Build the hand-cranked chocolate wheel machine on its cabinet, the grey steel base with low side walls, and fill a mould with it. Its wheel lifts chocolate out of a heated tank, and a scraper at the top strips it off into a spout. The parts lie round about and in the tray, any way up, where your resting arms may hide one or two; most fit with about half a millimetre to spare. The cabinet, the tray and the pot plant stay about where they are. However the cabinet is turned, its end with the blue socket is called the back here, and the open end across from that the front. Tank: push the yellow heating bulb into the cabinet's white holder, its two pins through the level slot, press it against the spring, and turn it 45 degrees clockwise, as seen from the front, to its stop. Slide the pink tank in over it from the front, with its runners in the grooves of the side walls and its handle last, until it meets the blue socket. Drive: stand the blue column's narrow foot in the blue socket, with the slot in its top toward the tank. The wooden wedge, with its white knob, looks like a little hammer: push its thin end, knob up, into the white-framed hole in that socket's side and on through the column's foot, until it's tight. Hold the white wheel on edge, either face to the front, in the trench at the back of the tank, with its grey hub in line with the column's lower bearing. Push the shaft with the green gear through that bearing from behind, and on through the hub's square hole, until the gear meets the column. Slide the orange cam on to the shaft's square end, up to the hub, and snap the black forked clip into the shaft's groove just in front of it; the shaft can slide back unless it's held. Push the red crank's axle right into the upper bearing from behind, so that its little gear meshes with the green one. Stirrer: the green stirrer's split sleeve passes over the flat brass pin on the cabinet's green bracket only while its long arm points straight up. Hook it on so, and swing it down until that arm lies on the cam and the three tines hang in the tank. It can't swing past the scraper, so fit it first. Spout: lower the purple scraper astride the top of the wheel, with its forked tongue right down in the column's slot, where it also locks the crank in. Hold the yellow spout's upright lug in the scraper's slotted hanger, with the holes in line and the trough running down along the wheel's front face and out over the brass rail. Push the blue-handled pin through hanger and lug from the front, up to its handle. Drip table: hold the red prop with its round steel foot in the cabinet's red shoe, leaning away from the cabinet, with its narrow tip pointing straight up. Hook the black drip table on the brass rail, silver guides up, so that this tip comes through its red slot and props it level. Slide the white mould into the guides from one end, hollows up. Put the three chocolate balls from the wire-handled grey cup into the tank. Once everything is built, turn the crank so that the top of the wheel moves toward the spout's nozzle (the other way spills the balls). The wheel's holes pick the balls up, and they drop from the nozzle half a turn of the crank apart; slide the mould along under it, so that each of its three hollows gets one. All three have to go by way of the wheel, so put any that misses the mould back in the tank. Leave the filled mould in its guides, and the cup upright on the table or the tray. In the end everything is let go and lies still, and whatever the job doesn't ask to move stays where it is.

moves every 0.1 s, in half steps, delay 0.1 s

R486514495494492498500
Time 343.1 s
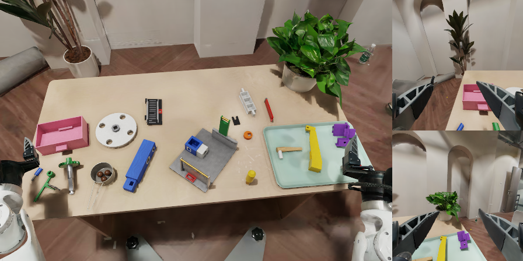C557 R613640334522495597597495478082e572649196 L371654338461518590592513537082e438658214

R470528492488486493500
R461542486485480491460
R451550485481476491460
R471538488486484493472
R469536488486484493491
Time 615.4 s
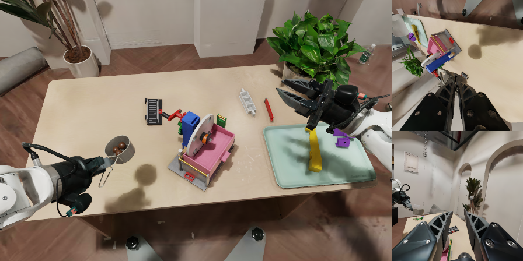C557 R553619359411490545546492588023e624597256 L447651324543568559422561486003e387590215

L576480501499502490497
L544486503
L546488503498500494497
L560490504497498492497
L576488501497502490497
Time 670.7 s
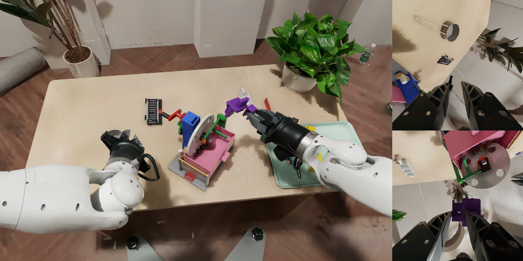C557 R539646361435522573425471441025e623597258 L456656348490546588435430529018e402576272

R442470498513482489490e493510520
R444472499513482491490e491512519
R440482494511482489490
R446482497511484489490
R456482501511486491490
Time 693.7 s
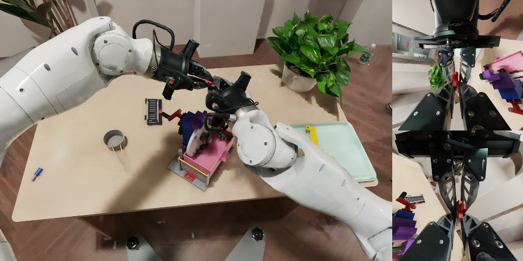C557 R512624369461525589548423543006e599633273 L510621365578560520452577457005e416577286

R500500500500498500510
hold
hold
hold
hold
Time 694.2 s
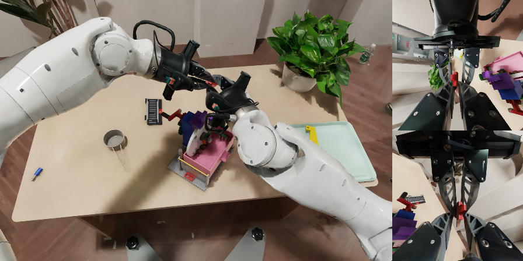C557 R511624369461525588548423543017e600632273 L511621365578560519452577457005e416577286

R509494481
R516488461
R517488455
R517490459
R518488473500498498500
R519484485500496496500
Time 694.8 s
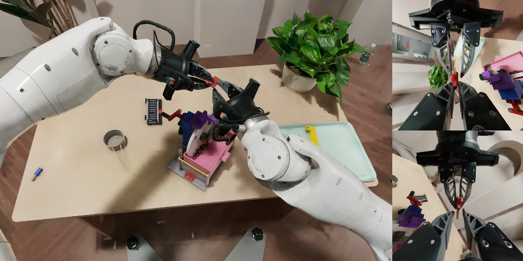C557 R515621360460526588547423544017e605631268 L511621365578560519452577457005e416577286

R530474494500492492500
R542462499501488488500
R562466504503486484500
R574480503501484482500
R568494504499490484500
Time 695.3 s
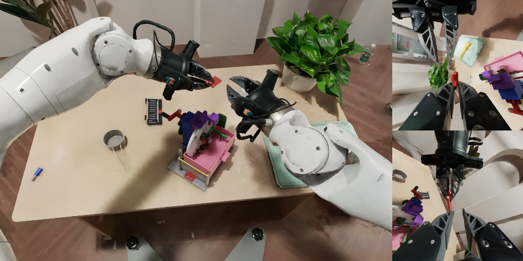C557 R524615359452530583535420549017e615619262 L511621365578560519452577457005e416577286

R568506506501492484500
R568516502499486484500
R578522503497488482500
R580522503497488482500
R578524503497486482500
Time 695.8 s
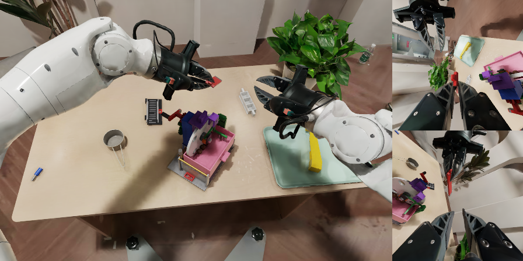C557 R540616359446537576517417553017e625602250 L511621365578560519452577457005e416577286

R556518503499492486500
R542514503499496490500
R538514498499492490500
R521524487496496496500
R494530474496502504500
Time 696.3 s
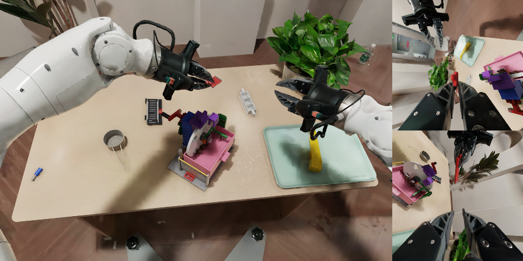C557 R552620359444543571505416554017e627592244 L511621365578560519452577457005e416577286

R471542454494502508483
R467548448494502508483
R476538460494500506495
R476538460494500506500 L501500484498500500496
R469540454496502508500 L502500470
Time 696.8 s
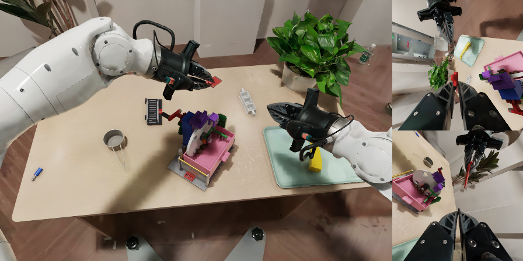C557 R547628350443541571512418557000e627585240 L511621365578560519452577457005e416577285

R463548446493500510500 L502500464496500500496
R465548448493500510500 L503502454494500500496
R465550448491502509500 L503502444
R461548447491502511500 L504502440494502502496
R474530466496500508500 L502502462
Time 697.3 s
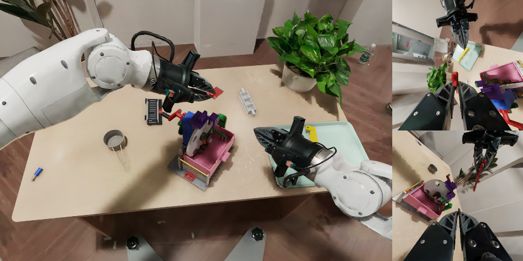C557 R539639338441539571520422559000e627584240 L511621354578560518453575454005e410577281

R474532466496500506500 L503502458496500500496e479512483
R466540460495502510500 L502504438494500500496e470514472
R455550449491502511500 L505502422494502500496
R472532468494500508500 L503502452
R470530472495500510500 L501500452496502500496
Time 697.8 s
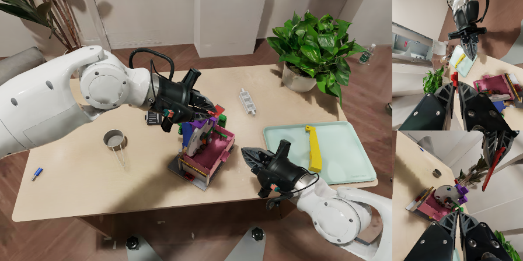C557 R532648330440537571526426562000e627590242 L512621341578561515452573451005e404578275

R466540470495502510500 L498500438494500500496
R454552459491502511500 L499500424494500502496
R470532474496502508500 L501502450
R467534480495500510500 L495502450496502500496e481516477
R461546482495502510500 L488502437494500500496e472520464
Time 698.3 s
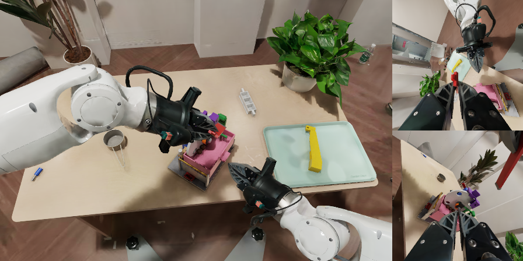C557 R524656323439535571533430563000e626602243 L511621327578561512452571448005e399579268

R453556475493504512500 L487500427492500500496
R467534482494502508500e485560487 L493500451
R467534488494500508500e479562485 L487500455496500500496
R459546489495502512500 L478500440494500502496
R451556487493504514500 L474502430494500502496
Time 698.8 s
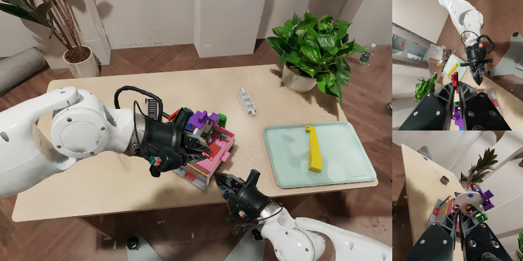C557 R515666320438533571539434565000e621619242 L508621313578562509453568444005e393582259

R466534492496502508500 L485500457
R466532496496502508500 L480510465496500500496
R456544499495502510500 L468520460494500500496
R450548499495502512500 L467526454494500500496
R452548501495504512500 L471544476494500500496
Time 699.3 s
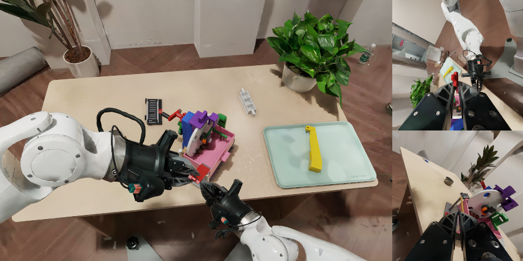C557 R505678319437531571545440566000e613634241 L501623302578562507453566442005e389585247

R452550503495504512500 L474562494492502501496
R456544501495502510500 L476562504490500501496
R464538506498502508500 L481560517492498500496
R469534510498502508500 L484564527492498500496
R469536510496502508500 L486566529492498501496e506522528
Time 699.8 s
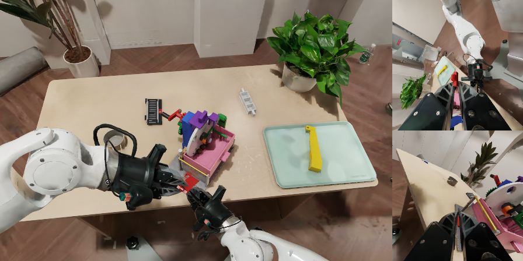C557 R495690320436528572552447567000e602645241 L495637302579562504453563439005e388589244

R480520507 L491542517e503518516
R488514507 L495536522494500500496
R487518511500500504500 L494552532494502500496
R485522513500502506500e474518496 L490566537492500500496
R490514507e482512493 L493542522494498500496
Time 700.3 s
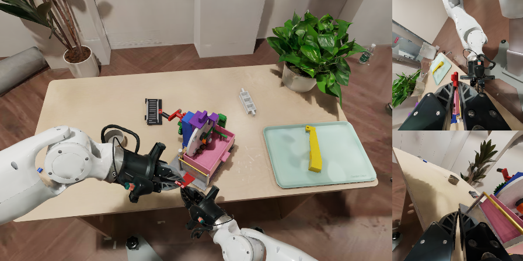C557 R491696323436527572555450567000e597650242 L493650310579562501453560436005e390592251

R496506502 L493542522494498502496
L496554530494500502496
L492566536492500501496
L495542522
L493544522496498502496e513524521
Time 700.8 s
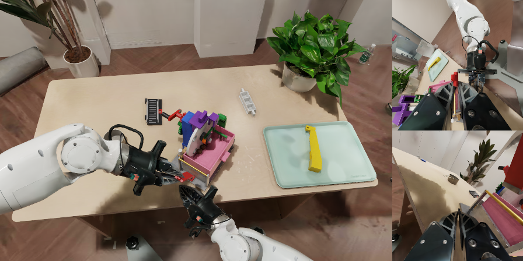C557 R490697323436526572556451567000e594651241 L491662317579562498453557432005e393595260

L494556528494500500496e518532529
L494560534492500500496
L497534522
L497530514
L499536512496500500496
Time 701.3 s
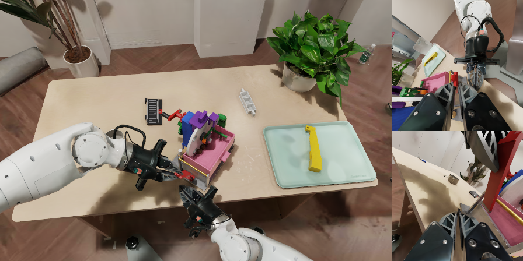C557 R490697323436526572556451567000e594651241 L490673324579562496454554430005e397601266

L497540512
L497532510496500500496
L498522506
L500520502
L502518500498500500496
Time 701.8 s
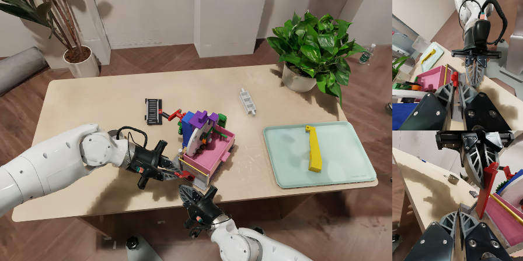C557 R490697323436526572556451567000e594651241 L490680327579561495454553429005e400604270

L500520498
L500518500498500502496
L500518498
L502518498496500500496
L500514498
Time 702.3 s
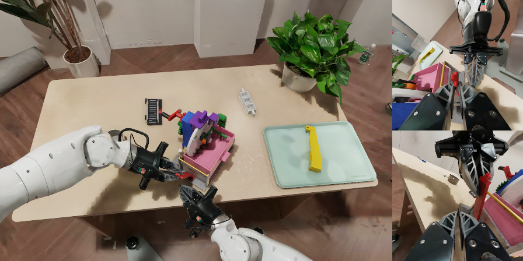C557 R490697323436526572556451567000e594651241 L490683327579561494454552428005e402605271

L500506498
L500502496
L500502496
L500504496
L500502496
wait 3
L502504500
L502506500
L500508500
L498508502
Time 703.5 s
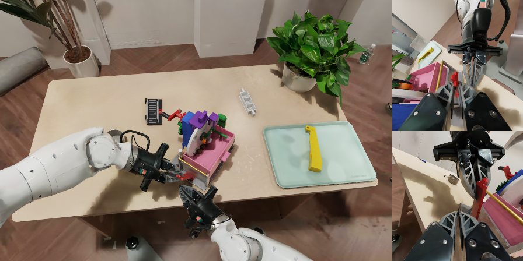C557 R490697323436526572556451567000e594651241 L490685327579561493454551427005e402606272

L498506502
hold
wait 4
L500500500498498500496
L500502500
hold
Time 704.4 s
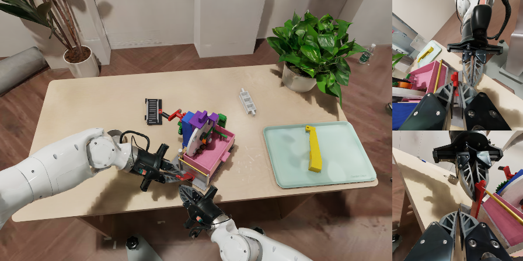C557 R490697323436526572556451567000e594651241 L490686327579561493454551427005e403607272

L500504500
L500506500
L500506500
L500506500
L500504500
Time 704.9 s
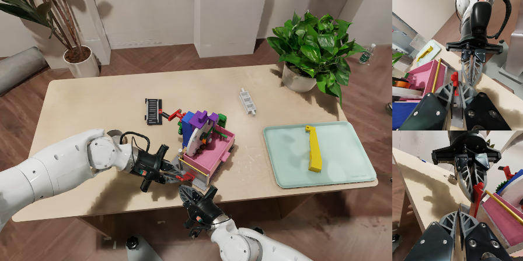C557 R490697323436526572556451567000e594651241 L490687327579561493455551427005e403607272

L500504500
L500506500
L500506500
L500506500
hold
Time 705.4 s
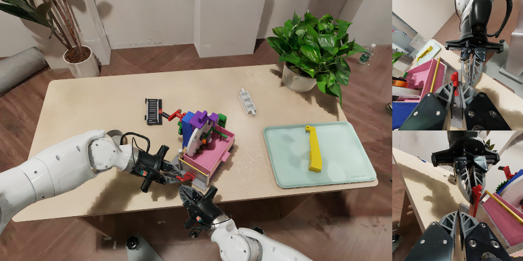C557 R490697323436526572556451567000e594651241 L490688327579561493455551427005e403608273

L500500500
hold
L500498500
hold
R504496504
R505492510
R505492508
R505492510
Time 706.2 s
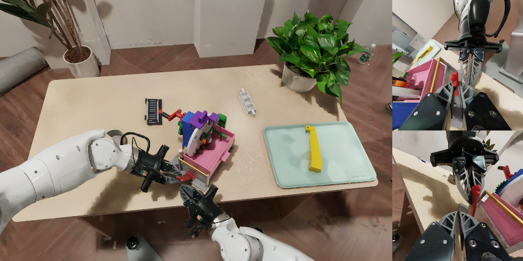C557 R490697324436526572556451567000e595651241 L490688327579561493455551427005e403608273

R507492512498500500500
R507492512
R505492508
R504494506
R503494508
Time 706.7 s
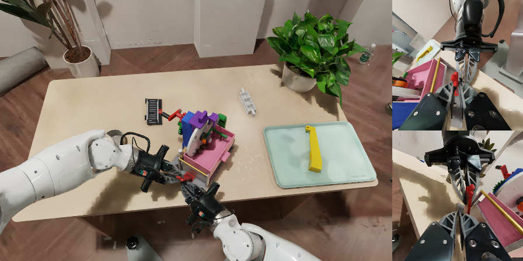C557 R491696326436527572556452568000e596650242 L490688327579561493455551427005e403607273

R503494508
R504494506 L500500500500500500514
R502496504 L500500500500500500513
L500500500500500500509
hold
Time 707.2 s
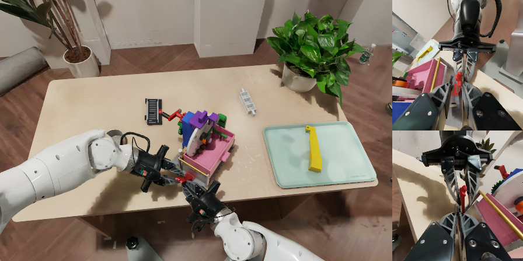C557 R492695327436527572556452568000e596650242 L490688327579561493455551427016e403607273

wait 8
R502498500
R502498502
hold
hold
hold
hold
R502498502 L482488501
R502498504 L464474502
R502498504 L451470511
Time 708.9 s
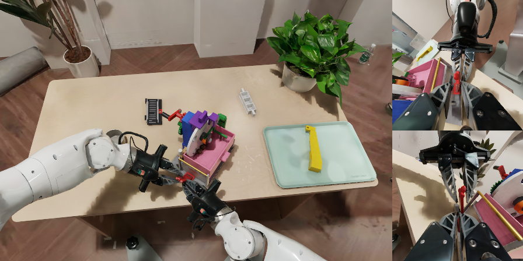C557 R492694327436527572556452568000e596650243 L488686327579561493455550426017e402607272

L451472517
L442484532502500500540
L439490542502500500540
L447494539502498500530
L460498532511502511511e500506498
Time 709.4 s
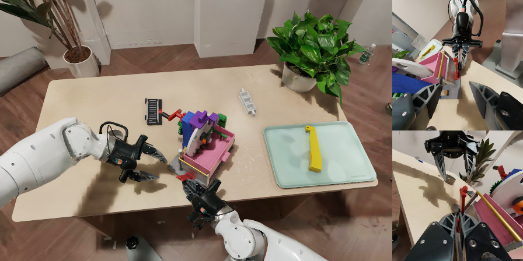C557 R492694328436527572556452568000e596650243 L474681333579561493454551427055e401604270

L464502528519506521500e495500492
L474496526523506523500
L477496523524508526500
L481494521524510526500
L479496521522508525500
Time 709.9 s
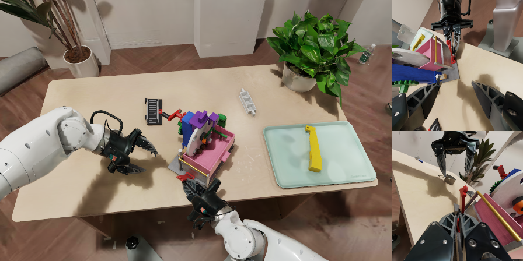C557 R492694328436527572556452568000e596650243 L465683339564577501439551439062e399602269

L481496521524508526500
L481496521524510528500
L483496521524510528500
L481496521524510526500
L483498521522510525500
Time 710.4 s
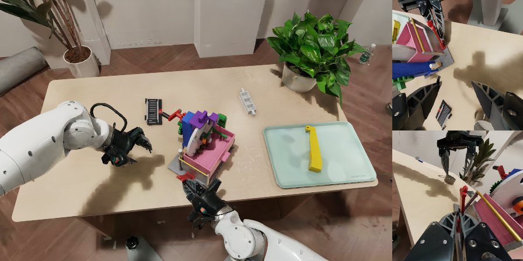C557 R492694328436527572556452568000e596650243 L458683345542589515422544456062e398599267

L483500523522508525500
L485500521522508527500e498506496
L485500521522510527500e500508498
L489498523522510525500
L488500525522508525500
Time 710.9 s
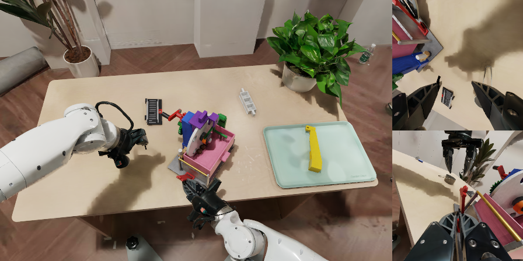C557 R492694328436527572556452568000e596650243 L452682352520592533409530470062e397599267

L493502524522510527500
L492502526522510527500
L496502526522510525500
L496504526522510527500
L501506524520510527500
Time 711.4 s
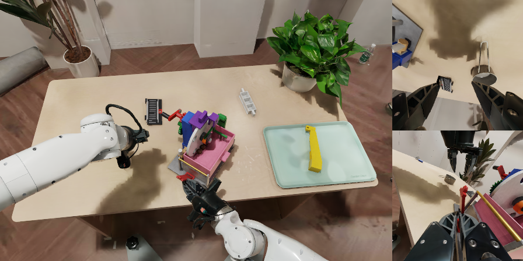C557 R492694328436527572556452568000e596650243 L448682360500585552402511482062e399600269

L502506526520510527500
L502504526522510527500
L504506526522510527500
L513510541513506517500
L518512559504502506500e538524534
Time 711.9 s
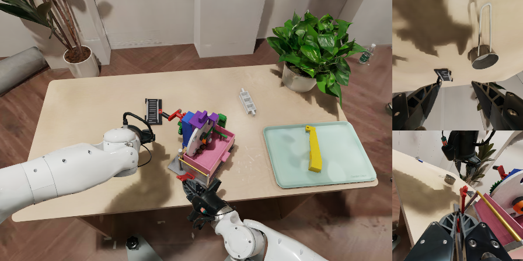C557 R492694328436527572556452568000e596650243 L449682368486571569401490490062e404602275

L512504557e532520528
L517508549
L521514547
L516512531
L515516513
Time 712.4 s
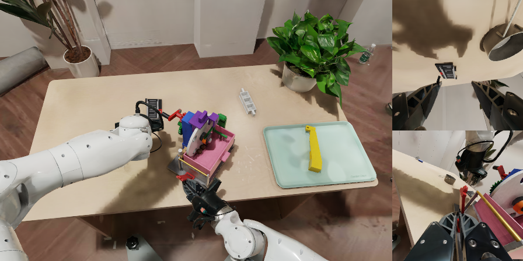C557 R492694328436527572556452568000e596650243 L453685380485570570401488491062e412606282

L522522503
L524522501
L512514503
L508512499
L508512497
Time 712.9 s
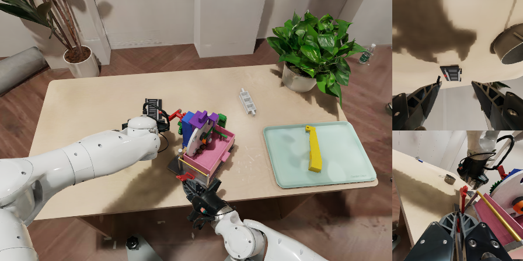C557 R492694328436527572556452568000e596650243 L457689382485570570401488491062e416609285

L510514495
L510512497
L510512497
L510512497
L506510496
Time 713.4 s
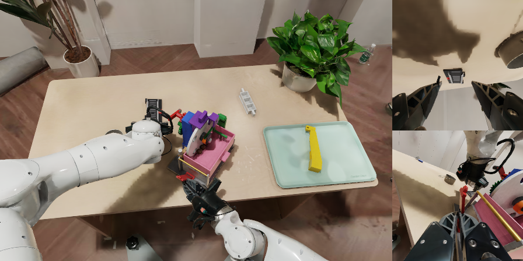C557 R492694328436527572556452568000e596650243 L460691380485570570401488491062e418610285

L502506498
hold
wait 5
L497514516
L496526528
L495520520
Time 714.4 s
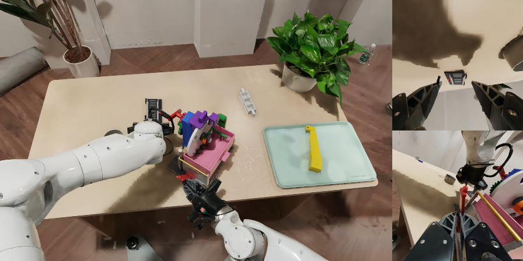C557 R492694328436527572556452568000e596650243 L460694382485570570401488491062e420612286

L495518516
L495520518
L493520518500500502500
L495514516
L498510508
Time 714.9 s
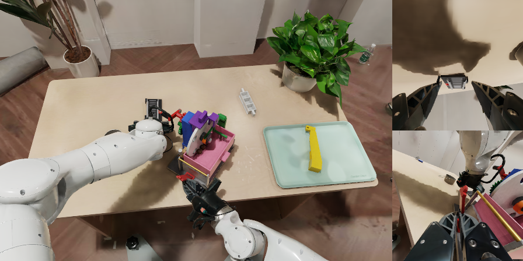C557 R492694328436527572556452568000e596650243 L459699387484570570401488490062e424614288

L498510508
L500510508
L497510510
L497512510
L498510506
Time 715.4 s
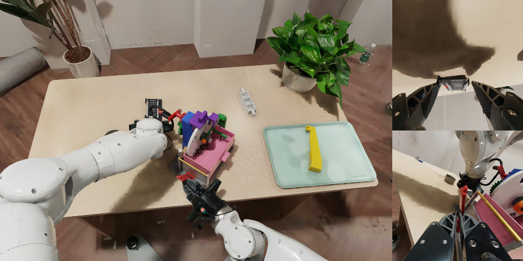C557 R492694328436527572556452568000e596650243 L459701390484570570401488490062e427616289

L500504502500502500460
L500500500500502500460
L498500498500500500460
L498500498500500500460
L500500500500500500460
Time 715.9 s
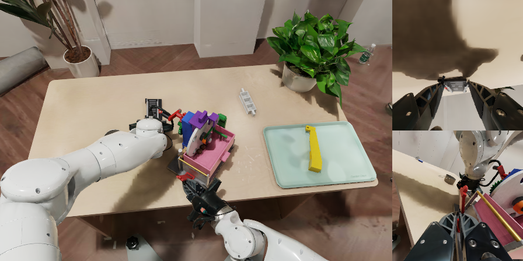C557 R492694328436527572556452568000e596650243 L458702390485570570401487491046e427616289

L500500500500500500460
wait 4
L492482505500506500490
L483464511498512500490
L469442520500522500490
L465432522500532498490
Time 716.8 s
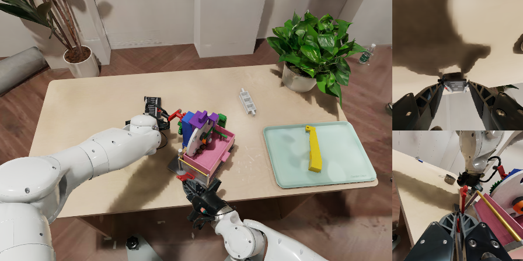C557 R492694328436527572556452568000e596650243 L456697391490570570401488499046e423612288

L455424511498534500490
L460416502498536500490
L466412496500536498490
L466412494500536498490
L467412490498536500490
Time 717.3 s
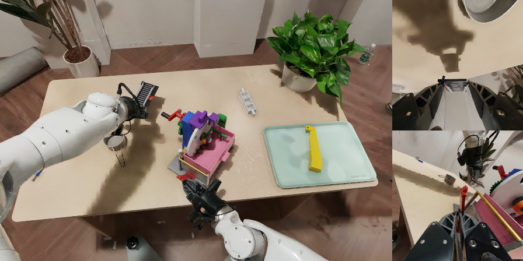C557 R492694328436527572556452568000e596650243 L448678392515572568406490532046e410598281

L465410490500536500490
L467412486500536498490e474466472
L467414480500534498490e479470477
L476414470500534498490
L482418461500536500490
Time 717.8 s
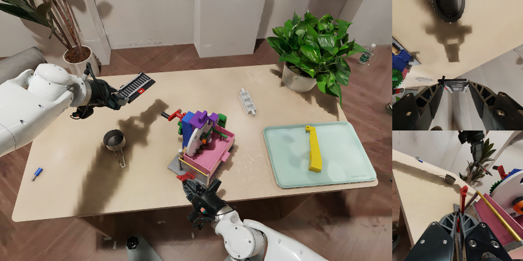C557 R492694328436527572556452568000e596650243 L442656386539573556424492564046e402588274

L492434443500536500490
L500444434500536498490
L512464431498534498490
L518476435498530498490
L517486447500524498490
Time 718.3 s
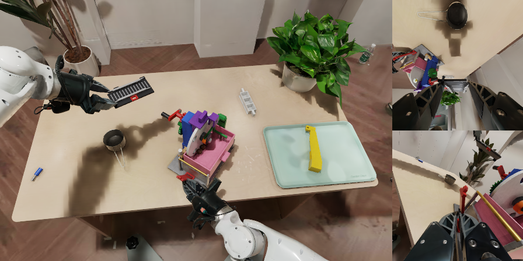C557 R492694328436527572556452568000e596650243 L442643369556573539449494586046e398582267

L519492447500524498490
L526496437498528500490
L523496447498524500490
L525500449500524498490e491512485
L530504442500528498490e491514485
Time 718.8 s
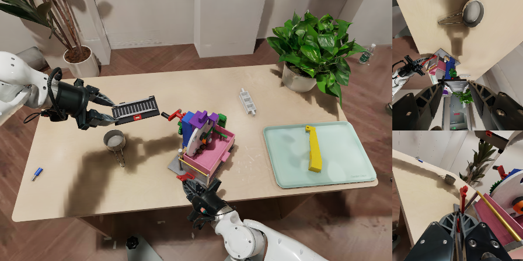C557 R492694328436527572556452568000e596650243 L447642354564573524470495595046e395581263

L529502450500524498490
L533508454500526498490
L537514448498530498490
L533516454498524500490
L538524462498524500490
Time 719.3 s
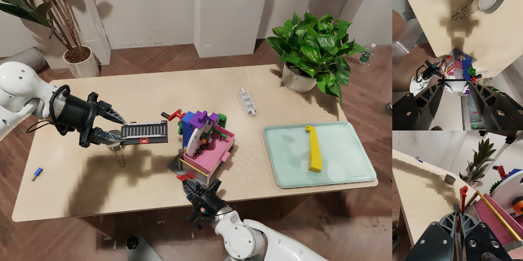C557 R492694328436527572556452568000e596650243 L455645341568573507493496600046e395583262

L546536463498530498490
L542534471498526498490
L539536482498524500490
L545544491498528500490
L539542492498524500490
